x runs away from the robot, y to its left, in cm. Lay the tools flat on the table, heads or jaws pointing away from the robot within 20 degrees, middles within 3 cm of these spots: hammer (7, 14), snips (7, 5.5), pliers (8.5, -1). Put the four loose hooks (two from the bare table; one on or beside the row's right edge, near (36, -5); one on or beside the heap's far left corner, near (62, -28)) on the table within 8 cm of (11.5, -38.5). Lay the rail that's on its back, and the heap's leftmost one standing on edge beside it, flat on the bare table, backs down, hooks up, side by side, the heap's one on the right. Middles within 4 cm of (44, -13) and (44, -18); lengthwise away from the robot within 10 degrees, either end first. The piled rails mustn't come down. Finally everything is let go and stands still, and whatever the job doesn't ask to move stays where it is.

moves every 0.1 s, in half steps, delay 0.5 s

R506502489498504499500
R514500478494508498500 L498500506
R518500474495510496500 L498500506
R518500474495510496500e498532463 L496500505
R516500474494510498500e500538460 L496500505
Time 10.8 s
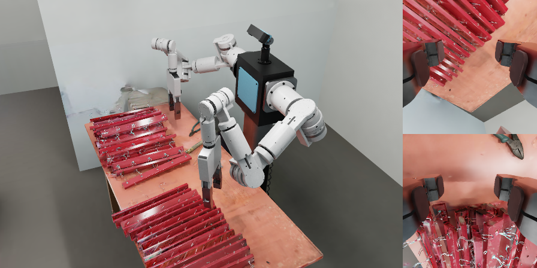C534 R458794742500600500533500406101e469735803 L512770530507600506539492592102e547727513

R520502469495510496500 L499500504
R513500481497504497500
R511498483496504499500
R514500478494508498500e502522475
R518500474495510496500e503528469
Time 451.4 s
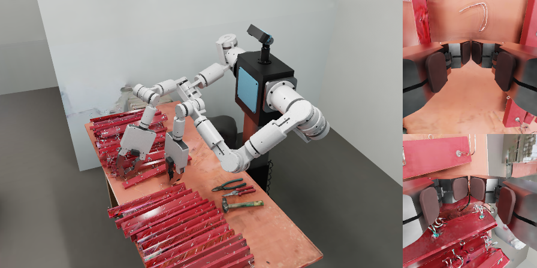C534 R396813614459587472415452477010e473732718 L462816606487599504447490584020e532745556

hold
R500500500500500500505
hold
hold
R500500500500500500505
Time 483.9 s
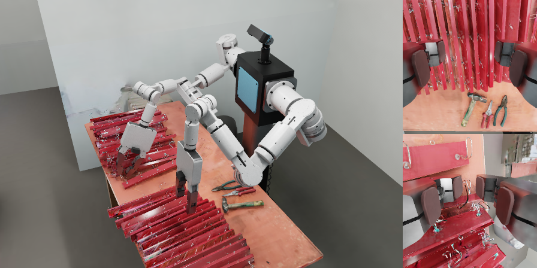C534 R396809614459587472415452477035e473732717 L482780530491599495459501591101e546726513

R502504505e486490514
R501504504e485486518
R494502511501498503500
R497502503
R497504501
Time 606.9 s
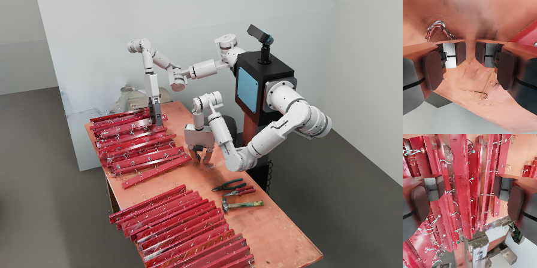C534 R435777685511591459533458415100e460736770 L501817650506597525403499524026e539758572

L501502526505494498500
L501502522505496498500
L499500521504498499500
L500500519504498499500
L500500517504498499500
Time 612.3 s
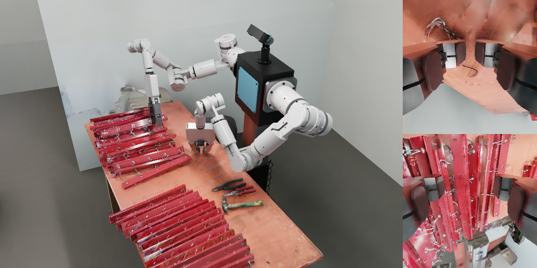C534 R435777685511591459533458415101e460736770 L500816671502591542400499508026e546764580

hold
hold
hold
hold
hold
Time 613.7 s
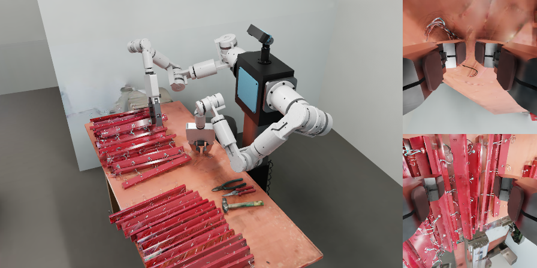C534 R435777685511591459533458415101e460736770 L500816671502591542400499508026e546764580

hold
hold
hold
hold
hold
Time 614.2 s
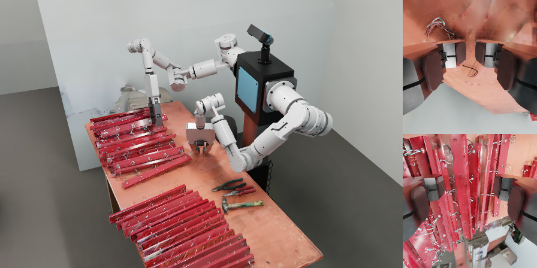C534 R435777685511591459533458415101e460736770 L500816671502591542400499508026e546764580

hold
hold
hold
hold
hold
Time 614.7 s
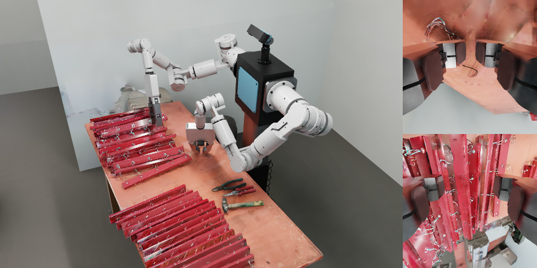C534 R435777685511591459533458415101e460736770 L500816671502591542400499508027e546764580

hold
hold
hold
hold
hold
hold
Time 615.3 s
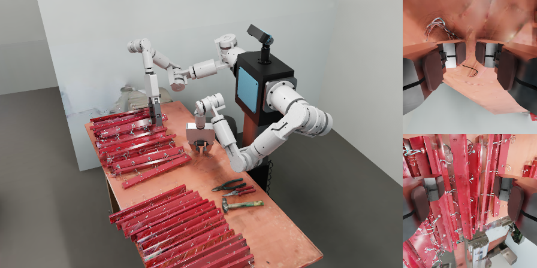C534 R435777685511591459533458415101e460736770 L500816671502591542400499508026e546764580

hold
hold
hold
hold
hold
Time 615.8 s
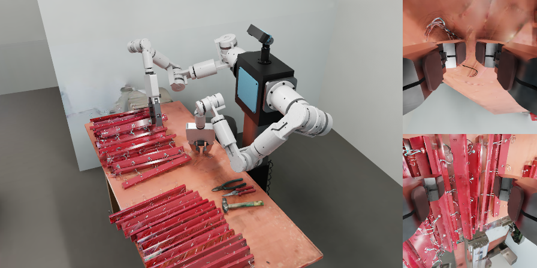C534 R435777685511591459533458415101e460736770 L500816671502591542400499508027e546764580

hold
hold
hold
hold
hold
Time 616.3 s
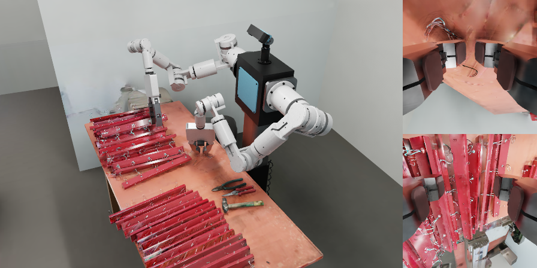C534 R435777685511591459533458415101e460736770 L500816671502591542400499508026e546764580

hold
hold
hold
hold
hold
hold
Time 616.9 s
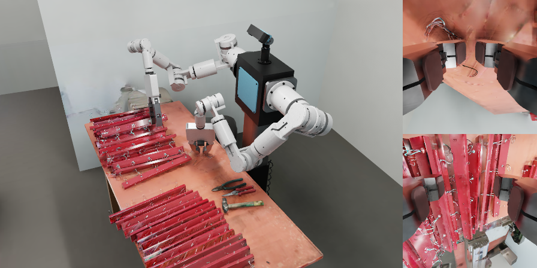C534 R435777685511591459533458415101e460736770 L500816671502591542400499508027e546764580

hold
hold
hold
hold
hold
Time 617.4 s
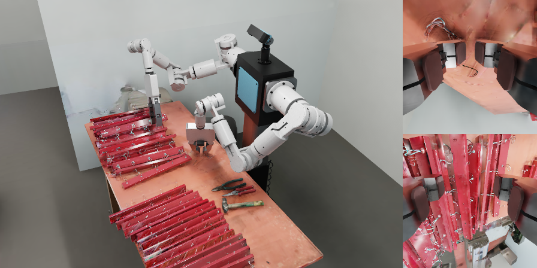C534 R435777685511591459533458415101e460736770 L500816671502591542400499508026e546764580

hold
hold
hold
hold
hold
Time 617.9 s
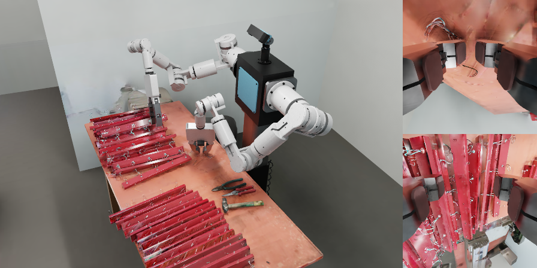C534 R435777685511591459533458415101e460736770 L500816671502591542400499508026e546764580

hold
hold
hold
hold
hold
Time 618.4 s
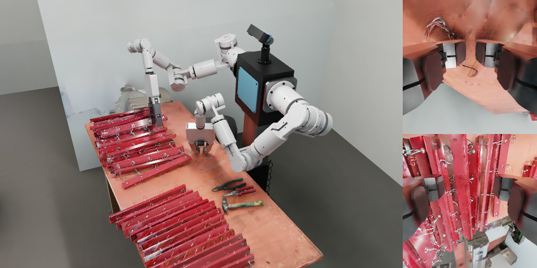C534 R435777685511591459533458415101e460736770 L500816671502591542400499508027e546764580

hold
hold
hold
hold
hold
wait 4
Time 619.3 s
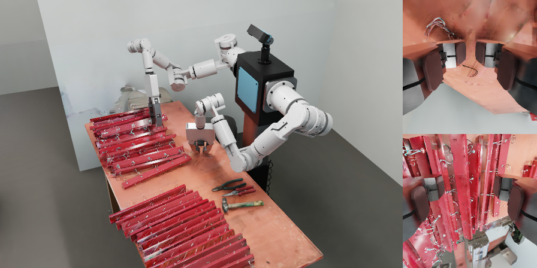C534 R435777685511591459533458415101e460736770 L500816671502591542400499508026e546764580

hold
hold
hold
hold
hold
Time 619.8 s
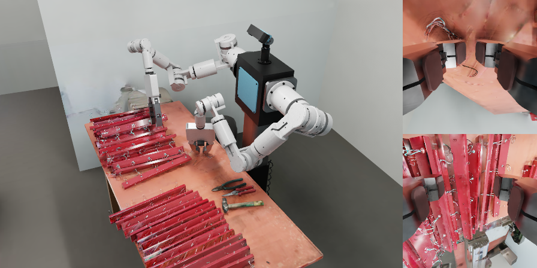C534 R435777685511591459533458415101e460736770 L500816671502591542400499508027e546764580

hold
hold
hold
hold
hold
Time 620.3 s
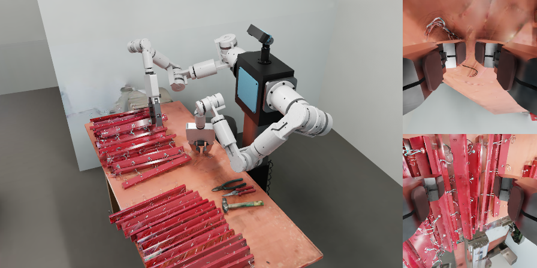C534 R435777685511591459533458415101e460736770 L500816671502591542400499508026e546764580

hold
hold
hold
hold
hold
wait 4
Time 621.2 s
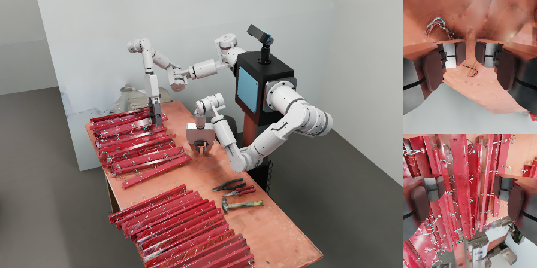C534 R435777685511591459533458415101e460736770 L500816671502591542400499508027e546764580

hold
hold
hold
hold
hold
